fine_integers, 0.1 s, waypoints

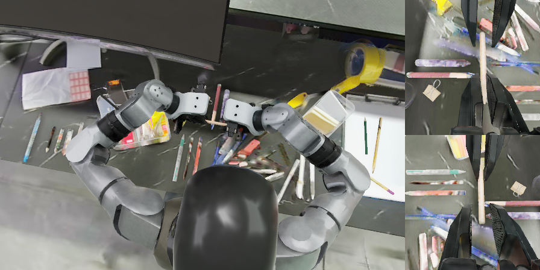R 248 16 97, 1 71 -71, 100 -1 0, 19. L 250 63 94, -1 -71 -71, -100 0 2, 6. Camera 64 39 748, 22 4 -98, 18 -98 0
24766,1561,9740,-17711,-17521,-7326,1886,25009,6307,9419,17674,-17463,7111,557

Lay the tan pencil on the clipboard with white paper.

24890,1991,8740,-17820,-17461,-7260,1986,24969,6388,9380,17642,-17479,7124,0
